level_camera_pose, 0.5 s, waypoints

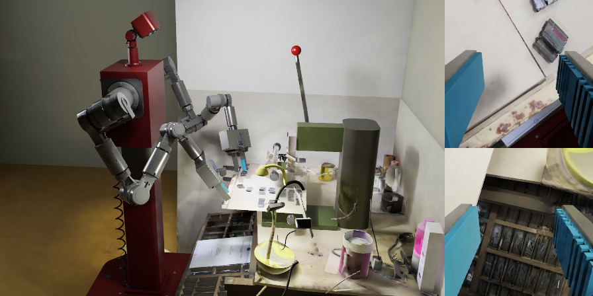R 12 746 1562, 55 83 6, 10 1 -99, 41. L 78 771 1864, 19 89 -41, -66 -19 -72, 41. Camera 837, 0 34 94, 100 0 0
R503687640555583506510501401041 L520693716519589459434481428041

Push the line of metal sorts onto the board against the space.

R503687641555583506510501401040 L516700704510598480476483404040
